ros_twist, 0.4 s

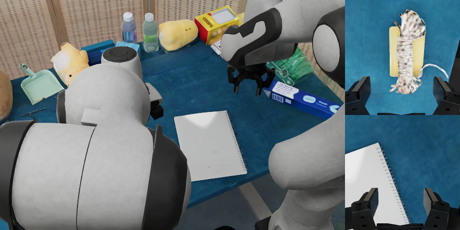R 387 -302 173, -1 0 -100, -55 -84 0, 52. L 314 97 176, 0 2 -100, -98 -18 -1, 70. Camera -308 234 1042, 60 -25 -76, -39 -92 0

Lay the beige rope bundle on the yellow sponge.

right_twist: {linear: {x: 0.000, y: 0.000, z: 0.000}, angular: {x: 0.00, y: 0.00, z: 0.00}}
right_gripper: {position: 0.052}
left_twist: {linear: {x: 0.002, y: 0.001, z: 0.002}, angular: {x: 0.00, y: 0.00, z: 0.01}}
left_gripper: {position: 0.070}
